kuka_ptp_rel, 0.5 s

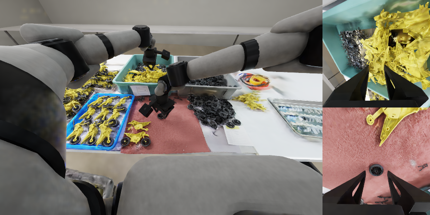R joints -92 24 -88 -111 10 30 -64, 384 56 22, -1 0 -100, 71 71 0, 55. L joints -76 28 -57 -75 -12 29 -67, 679 115 136, 43 -4 -90, -90 11 -43, 37. Torso joints 440. Base. Camera 64 62 395, 70 -1 -72, -1 -100 1

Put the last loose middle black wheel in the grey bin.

R: PTP_REL {A1 0.77, A2 -0.51, A3 -0.59, A4 0.40, A5 -0.46, A6 0.16, A7 0.70}
R: GRIP(55.6)
L: PTP_REL {A1 3.78, A2 -1.18, A3 -0.12, A4 1.07, A5 -1.12, A6 -0.32, A7 3.05}
L: GRIP(19.5)
